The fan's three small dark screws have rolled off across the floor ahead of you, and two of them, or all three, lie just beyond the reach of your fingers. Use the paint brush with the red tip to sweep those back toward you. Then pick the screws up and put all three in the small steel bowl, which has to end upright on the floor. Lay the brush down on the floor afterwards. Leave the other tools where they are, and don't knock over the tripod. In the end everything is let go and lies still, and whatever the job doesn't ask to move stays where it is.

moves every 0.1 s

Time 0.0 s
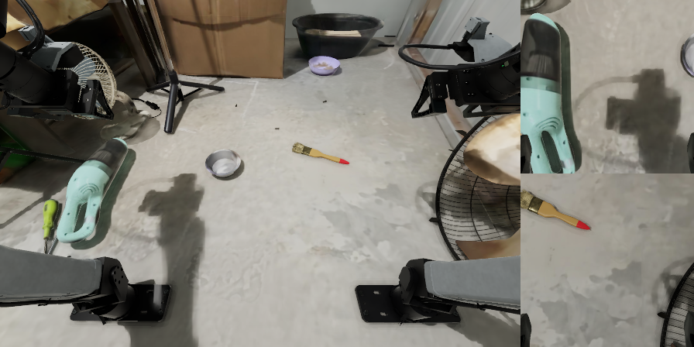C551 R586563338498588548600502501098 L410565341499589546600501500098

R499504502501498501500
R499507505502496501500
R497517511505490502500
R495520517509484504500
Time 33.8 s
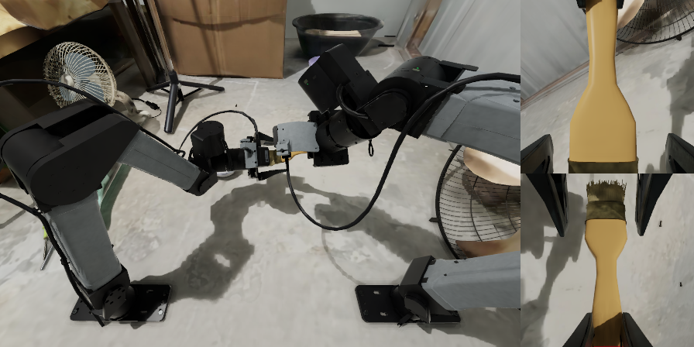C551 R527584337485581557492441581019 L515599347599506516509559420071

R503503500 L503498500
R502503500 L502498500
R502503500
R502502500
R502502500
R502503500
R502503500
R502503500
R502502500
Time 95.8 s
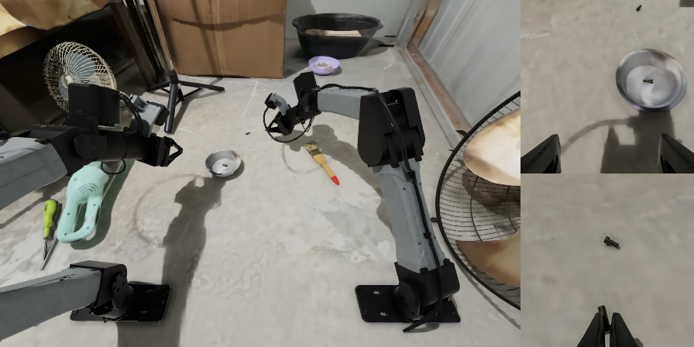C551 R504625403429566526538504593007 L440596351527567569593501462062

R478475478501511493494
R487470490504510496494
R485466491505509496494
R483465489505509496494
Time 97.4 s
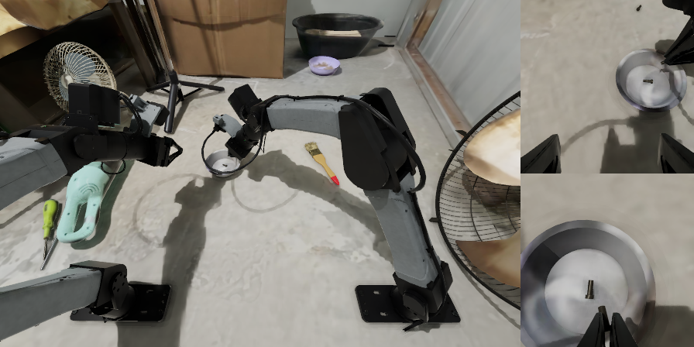C551 R473623371448582526548502588007 L440596351527567569593501462062

R490479500504508500494
R491482501504507500494
R491486500503506500494
R492487501503506500494
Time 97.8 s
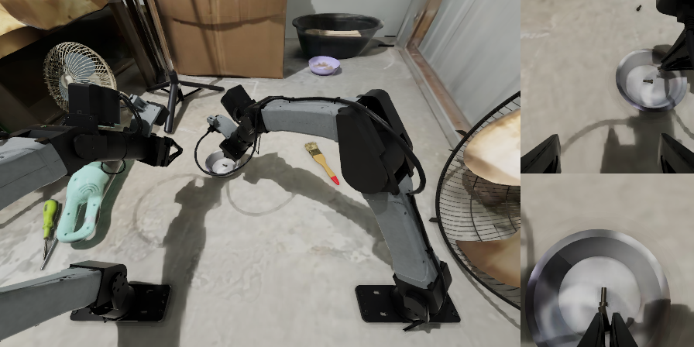C551 R470622369449582527550502587007 L440596351527567569593501462062

R494489504503506500494
R496492506503506500494
R496495506503505500494
R495497506503505500494
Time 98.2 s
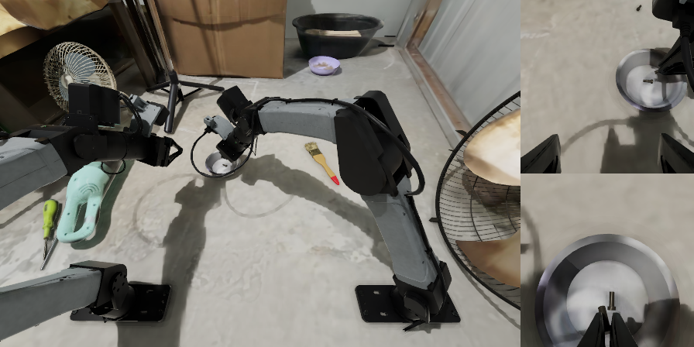C551 R469622368450582528551502586007 L440596351527567569593501462062

R494497506503504500494
R495494507504504500494
R496491508504504501494
R498487510505505501494
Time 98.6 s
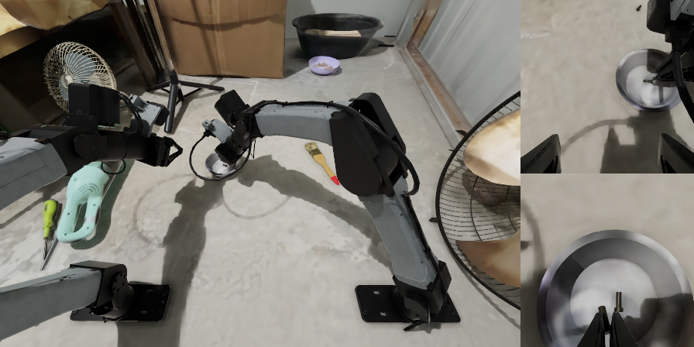C551 R468624367451583527550502586007 L440596351527567569593501462062

R498487510505505501494
R498487510505505501494
R497487509504504502494
R497487509504504502494
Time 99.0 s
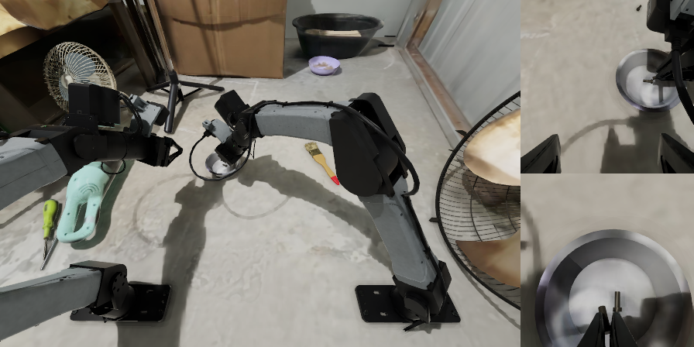C551 R468624367451583527551502586007 L440596351527567569593501462062

R497487509504504502494
R497487509504504502494
R497487509504504502494
R497487509504504502494
R498488509504503501494
R498490507504502501494
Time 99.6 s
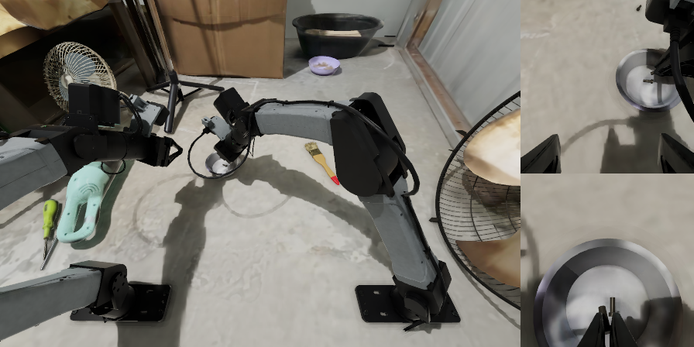C551 R467622369451582530553500585007 L440596351527567569593501462062

R499494504
R500498501
R501498500
hold
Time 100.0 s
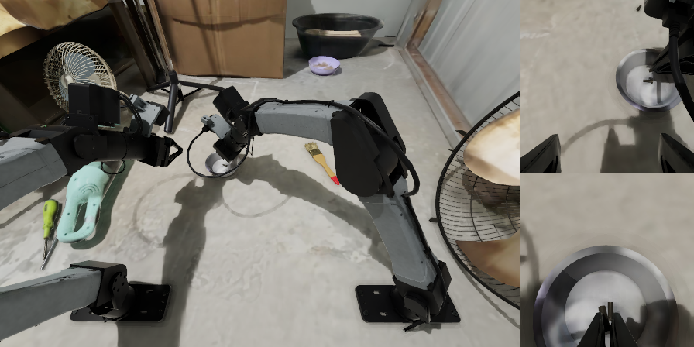C551 R467621370450581532553500585007 L440596351527567569593501462062

hold
hold
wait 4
R501499499
R500497499
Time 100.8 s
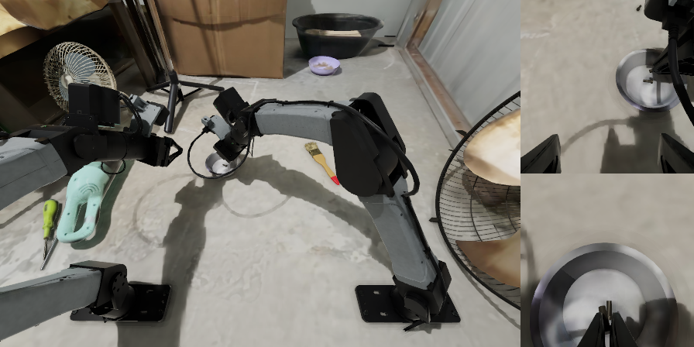C551 R467622370451581532553499585007 L440596351527567569593501462062

R500496500
R500496500
R499499500
R499501500
R498509501
R497516501
R497522502
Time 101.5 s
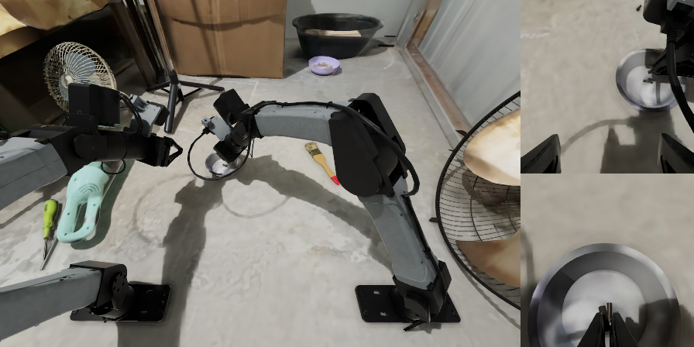C551 R467623370450580532553499585007 L440596351527567569593501462062

R496527502
R496527502
R497527501
R498521500
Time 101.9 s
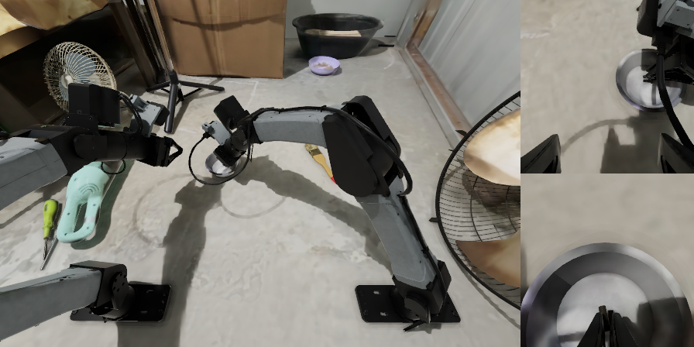C551 R466627370450580533553499585007 L440596351527567569593501462062

R499516500
R500513500498500499520
R500513500498500499520
R501514499498500498516
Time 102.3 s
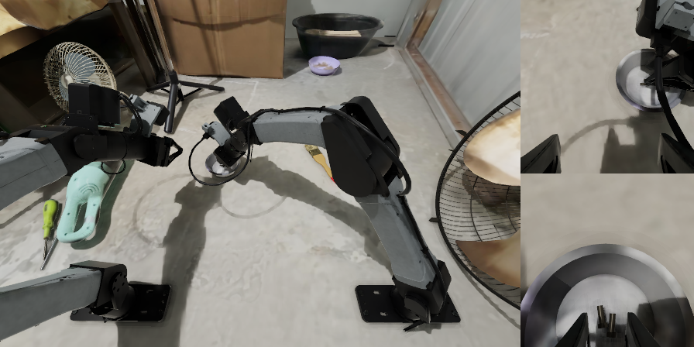C551 R466627370449580533553499585025 L440596351527567569593501462062

R501514500
R501514500
R501514500
R500506500499500500500
R499499500500500501500
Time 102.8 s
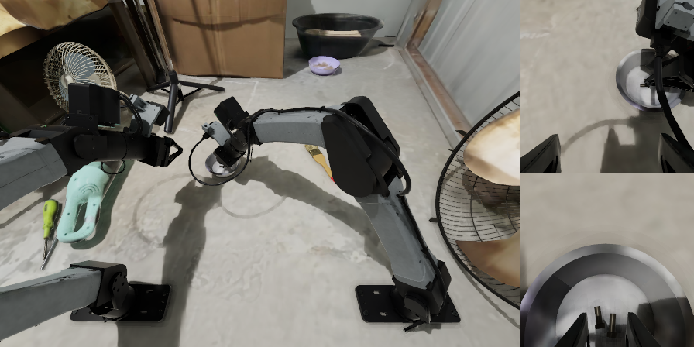C551 R466627370449580533553499585025 L440596351527567569593501462062

R499485501501501504500
R499470501503501506500
R500464501504501507500
R509453500506503508500 L504502505500501500500
